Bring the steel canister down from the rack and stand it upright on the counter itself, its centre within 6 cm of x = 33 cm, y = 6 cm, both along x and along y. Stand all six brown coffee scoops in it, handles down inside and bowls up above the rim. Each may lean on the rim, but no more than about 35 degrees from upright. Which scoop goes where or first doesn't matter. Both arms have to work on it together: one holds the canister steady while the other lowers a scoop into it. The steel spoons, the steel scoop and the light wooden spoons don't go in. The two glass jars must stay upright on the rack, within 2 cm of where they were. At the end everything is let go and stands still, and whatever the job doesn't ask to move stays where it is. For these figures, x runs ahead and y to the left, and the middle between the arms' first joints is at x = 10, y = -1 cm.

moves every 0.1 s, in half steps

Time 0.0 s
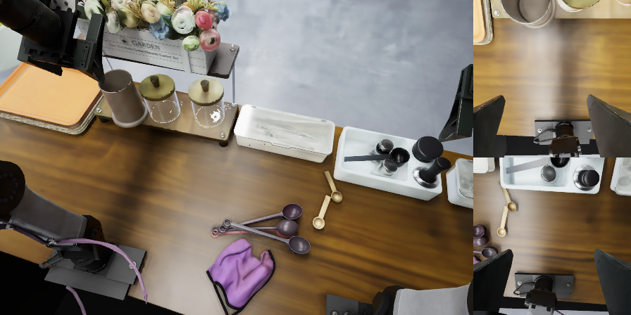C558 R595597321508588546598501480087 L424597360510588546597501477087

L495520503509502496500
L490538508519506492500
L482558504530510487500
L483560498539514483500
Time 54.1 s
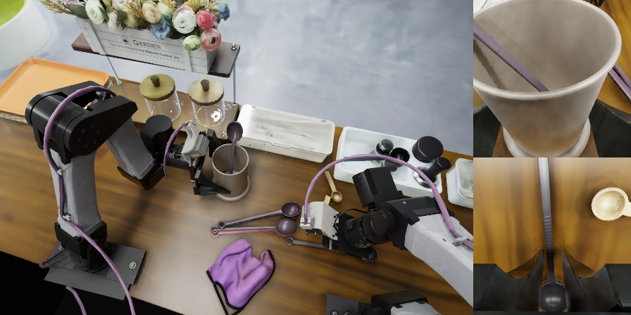C558 R557670295464593508523501597019 L498660336598507479479501402084

R497514484496494499500
R498510490
R499506494
R499504496
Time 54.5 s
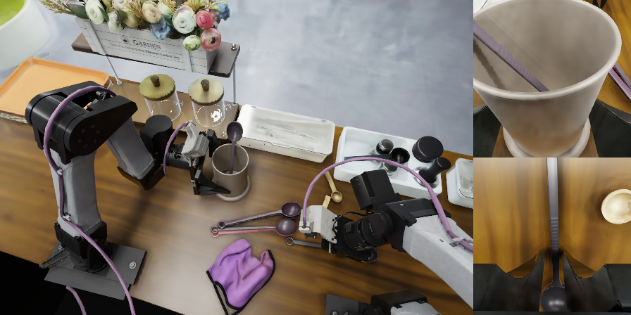C558 R557671293464593506521502598019 L498660336598507479479501402084

R499504496
R499502496
R499504496
R499504496
R499504496
R499504496
R499502496
R499504496
R499504496
R500502498498500500492
R500500498498500500492
R499502496498500500493
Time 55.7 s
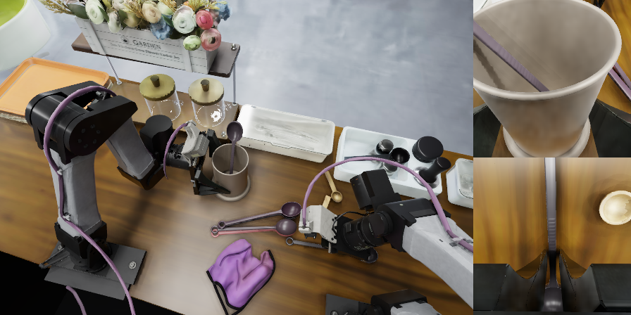C558 R557671294464593507520501598012 L498660336598507479479501402084

R499500496
R499500496
R499500496
R499500496
R499500496496502501488
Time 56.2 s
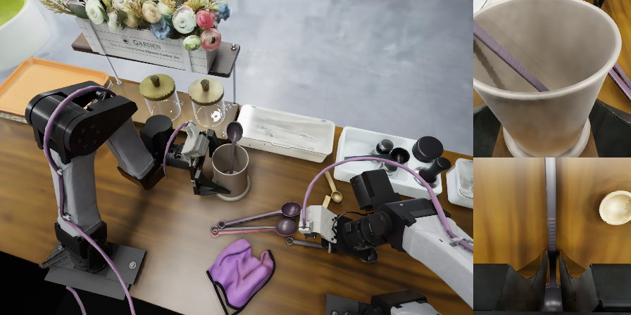C558 R557671294464593507520501598012 L498660336598507479479501402084

R499500496498502500488
R500500498498502500489
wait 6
R500488500
R502476502500500502490
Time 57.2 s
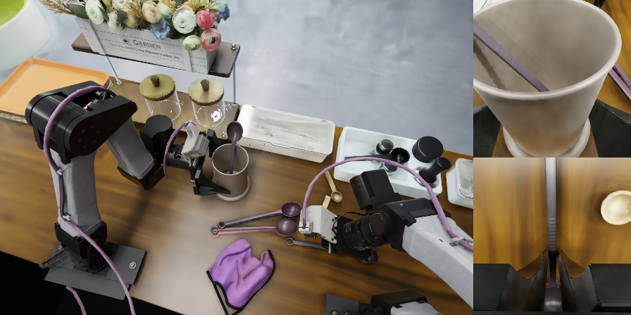C558 R557671293464593505520503598011 L498660336598507479479501402084

R501446504
R499416516509500502490
R495424536519500502490
R496450540521500504490
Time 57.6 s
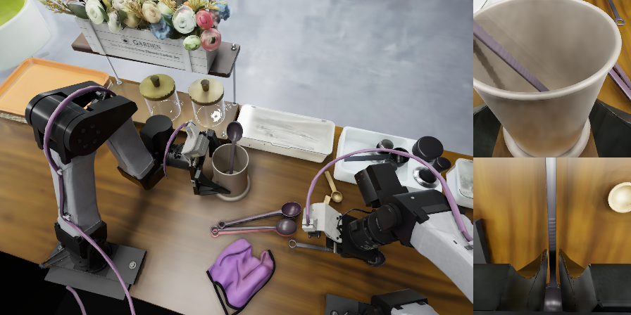C558 R557664291464593502520506598011 L498660336598507479479501402084

R500472527515502501490
R501478522513502501490
R501478522513502501490
R501478522513502501490
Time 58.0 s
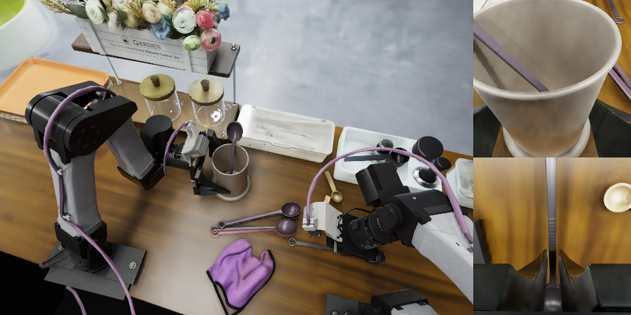C558 R557663292464593503520504598011 L498660336598507479479501402084

R500480520510500500490
R501486514
R501494506
hold
